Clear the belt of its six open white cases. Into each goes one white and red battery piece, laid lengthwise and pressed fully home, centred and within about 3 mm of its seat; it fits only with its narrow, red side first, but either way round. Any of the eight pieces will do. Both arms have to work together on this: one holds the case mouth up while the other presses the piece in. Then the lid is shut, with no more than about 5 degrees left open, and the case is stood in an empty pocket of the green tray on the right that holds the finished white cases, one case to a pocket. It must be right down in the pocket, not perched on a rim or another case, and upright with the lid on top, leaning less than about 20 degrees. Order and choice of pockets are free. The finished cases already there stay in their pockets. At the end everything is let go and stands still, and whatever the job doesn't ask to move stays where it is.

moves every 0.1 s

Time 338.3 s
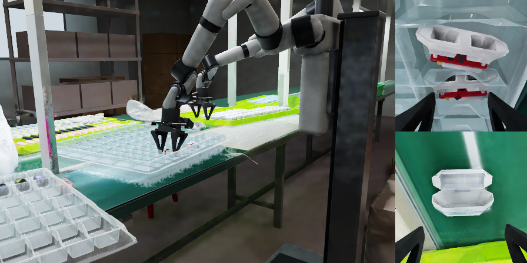C512 R502568648500600500440500580079e577479639 L473574512491599485585500447052e528453504

R494517494500499499500 L504500506
R495519493 L504499508
R500518492 L505499510
R501513496 L502499506
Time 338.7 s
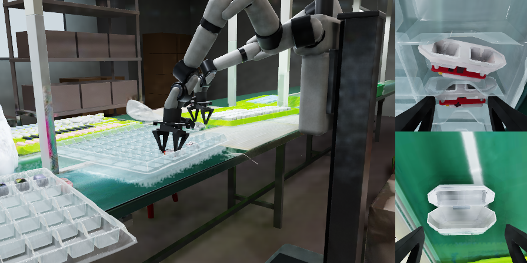C512 R500573647499600501439499579079e575482635 L474574514491598485585500447052e528453504

R502513499 L502499503
R502509499 L499498499
R501504498 L498499496
L498500495
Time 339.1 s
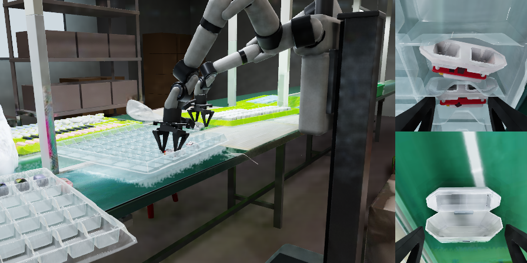C512 R500576647500600500439500579079e574484634 L474574514490598485585500447052e528453504

L496499494
L498499497501500500495
L501500499501500500495
L503501500
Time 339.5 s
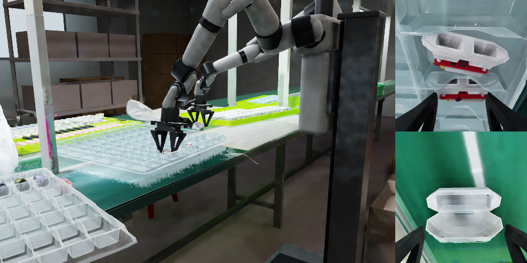C512 R500576647500600500439500579079e574484634 L473573512490598485585500447048e528453504

L503501500
L502500501
L502500501
L503500504
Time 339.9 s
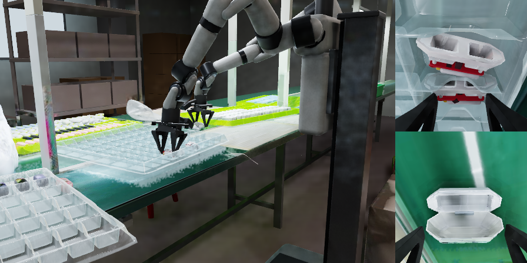C512 R500576647500600500439500579079e574484634 L473574512491598485585500447048e528453504

L504500507
L505499508
L505499510
L504499508
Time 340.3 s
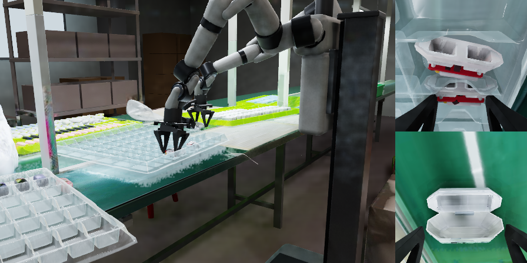C512 R500576647500600500439500579079e574484634 L475574514491598485585500447048e528453504

L502500505
L501500503
L501500503
L501499503500499500506
L501499503500499500507
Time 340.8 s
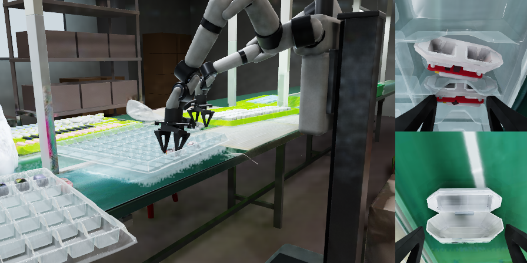C512 R500576647500600500439500579079e574484634 L475574514491598485585500447049e528453504

L500500503500500500505
L498499500
L498499499
L499499498
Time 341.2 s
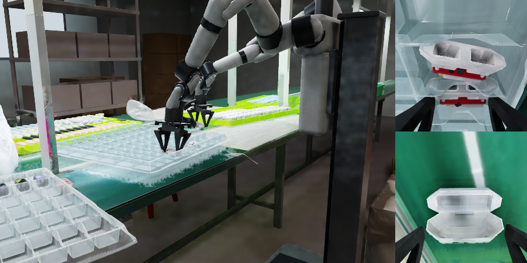C512 R500576647500600500439500579079e574484634 L475574515491599486585500447053e528453504

hold
L498500497
L496501494
L497501494
L497501494
L499502494
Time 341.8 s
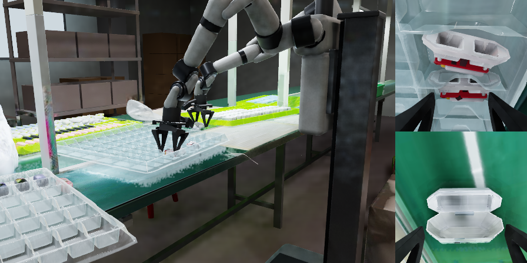C512 R500576647500600500439500579079e574484634 L473573514490598485585501448053e528453504

L498502493
L500502496
L503503498
L504503499501501498495
